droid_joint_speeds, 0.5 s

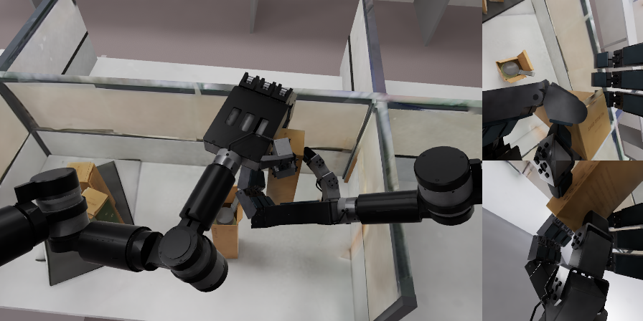R joints 38 64 -50 -112 26 -1 -35, 457 -113 434, 91 13 39, 18 -98 -9, 44, tips -111 -58 136, -122 -126 129, -87 -134 131, -60 -148 126. L joints -147 -96 -15 86 -143 80 -66, 459 -93 445, 13 -11 -99, 95 30 9, 65, tips -109 58 136, -126 134 136, -98 149 136, -75 169 128. Camera 1 -61 1032, 59 5 -81, 9 -100 0

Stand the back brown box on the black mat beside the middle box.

[0.01, 0.01, 0.00, -0.01, 0.01, 0.01, 0.01, 0.63, 0.000, 0.000, 0.000, 0.000, 0.000, 0.000, 0.000, 0.000, 0.000, 0.000, 0.000, 0.000, 0.05, -0.01, -0.06, 0.01, 0.05, -0.04, 0.05, 0.63, 0.002, 0.003, -0.002, 0.010, -0.013, -0.008, 0.030, -0.040, -0.009, 0.029, -0.041, -0.009]
